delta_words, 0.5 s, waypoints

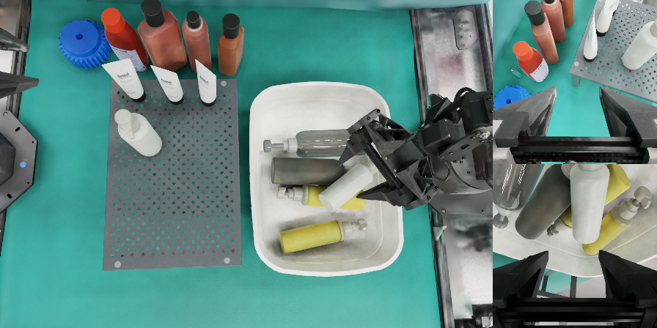R 210 550 82, -38 90 -21, 59 5 -81, 57. L -270 413 206, 68 68 27, 36 0 -93, 46. Camera 691, 5 98 18, 100 -5 0

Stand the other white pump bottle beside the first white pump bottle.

R right 15 down 24 near 2 tipaway 1 ccw 1 tipright 5 open 1 L right 0 open 1
